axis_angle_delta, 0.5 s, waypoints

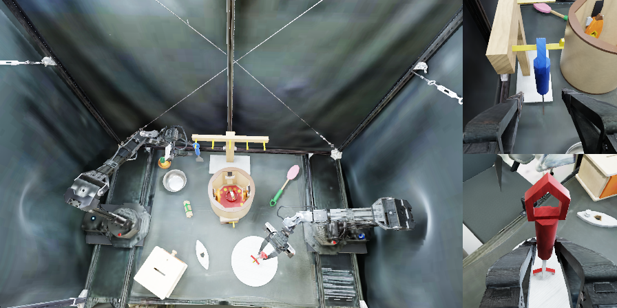R -128 -148 208, -62 64 -46, 71 70 1, 17. L 315 178 234, 3 -86 -51, -100 -2 -3, 42. Camera -204 -17 1252, 44 0 -90, 3 -100 1

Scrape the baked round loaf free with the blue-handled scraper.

right position: 2.0 -1.9 0.4; rotation: 0.32 -0.94 -0.10 0.6; gripper: 0.0
left position: -0.9 0.5 -0.7; rotation: -0.10 0.06 0.99 13.3; gripper: 4.2
